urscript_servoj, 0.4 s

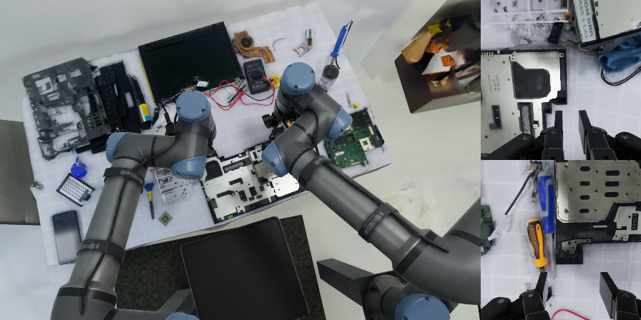R joints -58 -116 -89 -67 91 -157, 606 -161 123, -4 0 -100, -14 99 0, 51. L joints -105 -117 -87 -68 90 -114, 585 84 120, -4 0 -100, 99 14 -4, 17. Camera 322 30 1111, 19 -4 -98, -19 -98 0
servoj([-1.0144, -2.0213, -1.5550, -1.1739, 1.5874, -2.7466]) # right
rq_move(107) # right
servoj([-1.8351, -2.0460, -1.5173, -1.1890, 1.5623, -1.9926]) # left
rq_move(205) # left

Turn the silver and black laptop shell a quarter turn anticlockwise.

servoj([-1.0144, -2.0152, -1.5500, -1.1835, 1.5874, -2.7466]) # right
rq_move(106) # right
servoj([-1.8358, -2.0406, -1.5141, -1.1982, 1.5625, -1.9934]) # left
rq_move(206) # left
